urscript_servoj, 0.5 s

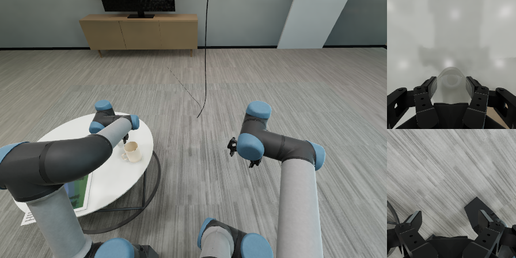R joints -204 -117 116 -88 -90 18, 323 -248 252, -1 -1 -100, -67 -74 1, 85. L joints -176 -66 95 -118 -90 4, 603 424 63, -1 0 -100, 0 -100 0, 47. Camera -90 -20 881, 70 -2 -72, -3 -100 0
servoj([-3.5638, -2.0487, 2.0221, -1.5364, -1.5794, 0.3226]) # right
rq_move(0) # right
servoj([-3.0798, -1.1555, 1.6538, -2.0596, -1.5682, 0.0662]) # left
rq_move(114) # left

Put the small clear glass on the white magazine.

servoj([-3.0788, -1.1644, 1.6489, -2.0561, -1.5682, 0.0667]) # left
rq_move(233) # left
